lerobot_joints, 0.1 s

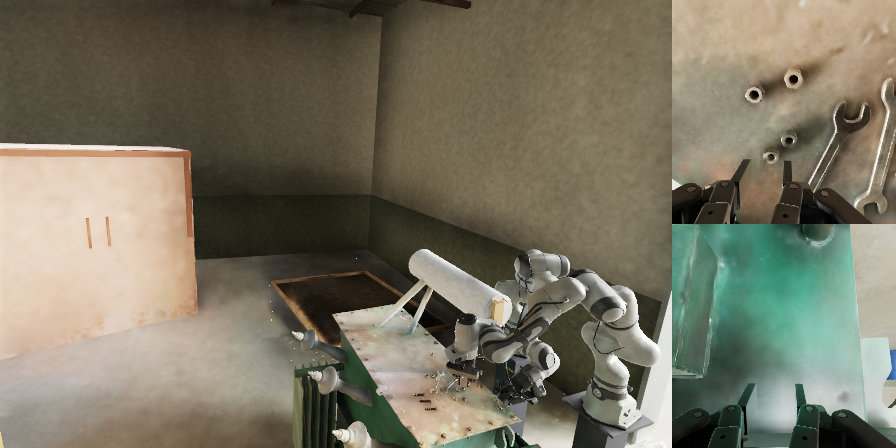R joints 58 30 3 -148 -123 110 -4, 385 61 -60, 93 9 -35, -10 100 0, 35. L joints 18 28 -39 -111 8 126 -69, 545 23 41, -15 -14 -98, 69 -72 0, 31. Camera 1491 1113 1097, -31 -92 -26, -95 32 0
{"right_j1.pos": 58.4, "right_j2.pos": 29.9, "right_j3.pos": 2.6, "right_j4.pos": -147.8, "right_j5.pos": -123.2, "right_j6.pos": 109.9, "right_j7.pos": -4.1, "right_grip.pos": 40, "left_j1.pos": 17.7, "left_j2.pos": 28.2, "left_j3.pos": -39.4, "left_j4.pos": -110.8, "left_j5.pos": 8.3, "left_j6.pos": 126.4, "left_j7.pos": -69.0, "left_grip.pos": 35}

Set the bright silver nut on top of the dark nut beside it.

{"right_j1.pos": 58.4, "right_j2.pos": 29.9, "right_j3.pos": 2.6, "right_j4.pos": -147.8, "right_j5.pos": -123.2, "right_j6.pos": 109.9, "right_j7.pos": -4.1, "right_grip.pos": 40, "left_j1.pos": 17.0, "left_j2.pos": 30.0, "left_j3.pos": -39.2, "left_j4.pos": -110.5, "left_j5.pos": 10.1, "left_j6.pos": 126.7, "left_j7.pos": -66.4, "left_grip.pos": 34}
